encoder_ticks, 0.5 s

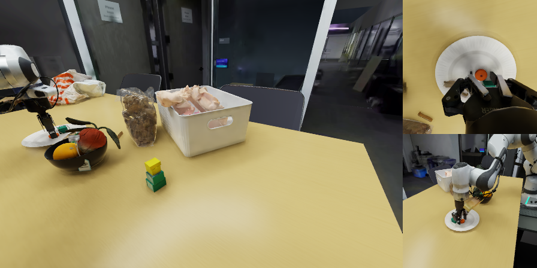R joints 35 40 19 -91 -18 129 78, 443 542 15, 1 -1 -100, 29 96 -1, 55. Camera 153 -347 341, 79 40 -46, 44 -90 -2
2451,2509,2261,1013,1838,3518,2940,55

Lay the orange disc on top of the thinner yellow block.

2450,2503,2261,1008,1839,3519,2940,52
